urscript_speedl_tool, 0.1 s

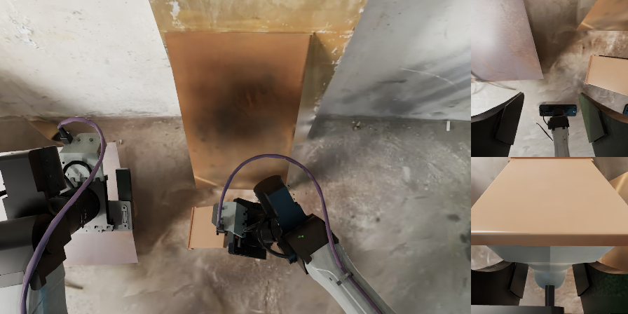R -25 802 102, -71 70 6, 9 2 100, 62. L -263 607 123, 2 87 48, 100 -2 -2, 87. Camera 921, -5 94 34, 100 5 0

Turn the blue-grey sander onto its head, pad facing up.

speedl(in_tool([-0.027, -0.002, 0.033, -0.09, 0.48, 0.08]), a=5) # right
rq_move(193) # right
speedl(in_tool([0.000, 0.000, 0.000, 0.00, 0.00, 0.00]), a=5) # left
rq_move(0) # left
